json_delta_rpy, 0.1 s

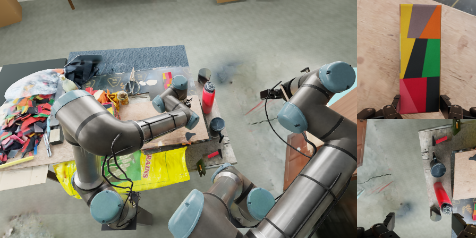R 371 -366 424, 46 0 -89, 1 100 1, 87. L 501 11 66, -1 0 -100, 46 -89 -1, 63. Camera -83 24 1046, 50 -1 -86, -2 -100 0

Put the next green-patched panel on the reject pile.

{"left": {"position": {"x": 24.8, "y": 5.6, "z": 1.1}, "rotation": {"roll": 0.0, "pitch": 0.0, "yaw": -1.8}, "grip": 0.35}}
